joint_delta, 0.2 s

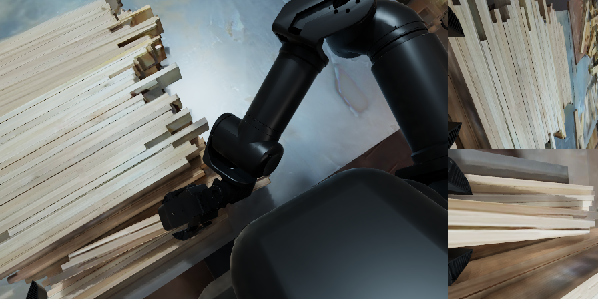R joints 88 -165 -61 -127 -94 17 -32, 215 167 94, 9 68 -72, 99 -14 0, 65. L joints 49 28 84 -149 49 61 -53, 263 425 271, 74 -35 -57, -41 -91 2, 94. Camera 161 44 787, 19 -12 -97, -54 -84 0

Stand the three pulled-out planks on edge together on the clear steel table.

R500500500500500500499499
